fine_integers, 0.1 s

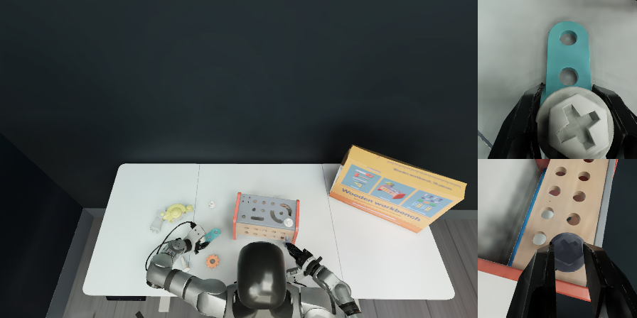R 212 -104 130, 70 64 -30, 19 23 95, 21. L 271 219 10, 48 -57 -67, -76 -65 1, 35. Camera -118 45 1172, 57 4 -82, 4 -100 -2
21165,-10434,12973,8434,20283,14602,2106,27072,21908,1022,23587,-10706,10369,3452

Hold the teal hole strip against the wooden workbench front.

21173,-10419,12986,8428,20281,14604,0,27072,21908,1022,23587,-10706,10369,0
